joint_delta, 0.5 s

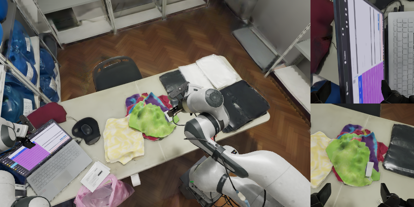R joints -1 -64 -8 -164 -7 127 -5, 348 -370 393, 46 -1 -89, 1 -100 2, 89. L joints 23 56 -33 -57 29 111 76, 795 393 190, 8 0 -100, -99 -13 -8, 89. Camera 65 -8 1217, 39 -31 -87, -62 -79 0

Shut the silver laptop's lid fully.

L562388485312462501467499
